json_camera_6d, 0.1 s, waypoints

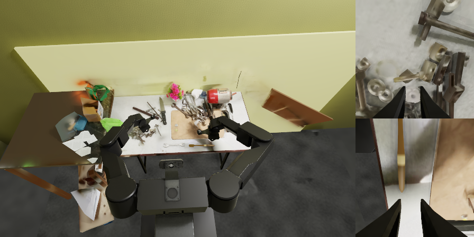R 234 136 1340, 2 57 82, -3 -82 57, 25. L -235 86 1467, 15 48 87, 62 64 -46, 18. Camera 1263, -2 -57 -82
{"right": {"position": [0.234, 0.136, 1.340], "rotation": [-0.999, 0.037, 0.002, -0.030, -0.823, 0.567], "gripper": 0.025}, "left": {"position": [-0.235, 0.086, 1.467], "rotation": [0.769, -0.607, 0.201, 0.621, 0.637, -0.456], "gripper": 0.018}}

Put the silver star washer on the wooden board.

{"right": {"position": [0.233, 0.137, 1.340], "rotation": [-0.999, 0.039, -0.005, -0.035, -0.821, 0.570], "gripper": 0.025}, "left": {"position": [-0.236, 0.087, 1.467], "rotation": [0.765, -0.610, 0.208, 0.628, 0.634, -0.451], "gripper": 0.012}}
